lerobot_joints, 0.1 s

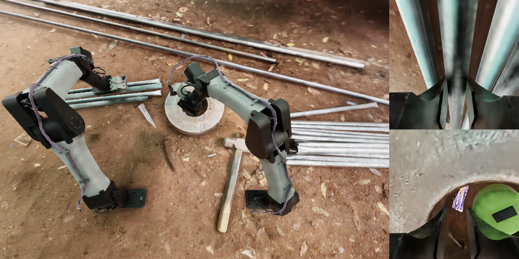R joints 35 140 119 -52 -28 -32, 384 32 28, -5 53 -85, 94 -26 -22, 27. L joints 16 140 120 -56 3 95, 507 480 26, 25 1 -97, -95 -17 -24, 23. Camera 93 1 612, 33 1 -94, 1 -100 0
{"right_j1.pos": 34.6, "right_j2.pos": 139.9, "right_j3.pos": 118.9, "right_j4.pos": -52.2, "right_j5.pos": -27.7, "right_j6.pos": -32.3, "right_grip.pos": 31, "left_j1.pos": 15.6, "left_j2.pos": 139.7, "left_j3.pos": 120.0, "left_j4.pos": -56.5, "left_j5.pos": 3.1, "left_j6.pos": 95.3, "left_grip.pos": 26}

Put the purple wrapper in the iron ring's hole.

{"right_j1.pos": 34.3, "right_j2.pos": 140.0, "right_j3.pos": 122.9, "right_j4.pos": -56.4, "right_j5.pos": -27.4, "right_j6.pos": -32.7, "right_grip.pos": 31, "left_j1.pos": 15.6, "left_j2.pos": 139.7, "left_j3.pos": 120.0, "left_j4.pos": -56.5, "left_j5.pos": 3.1, "left_j6.pos": 95.3, "left_grip.pos": 0}
